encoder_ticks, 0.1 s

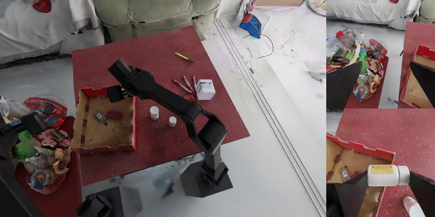R joints 33 109 95 -44 9 26, 418 15 155, 52 16 -84, 11 -99 -12, 59. L joints 32 69 76 -48 10 15, 304 384 286, 72 24 -65, 25 -97 -8, 86. Camera -8 -15 802, 42 -12 -90, -28 -96 -1
2427,3287,3132,1543,2148,2348,59,2416,2838,2915,1498,2167,2221,86

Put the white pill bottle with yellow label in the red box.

2492,3427,3313,1523,2196,2420,49,2416,2838,2915,1498,2167,2221,86
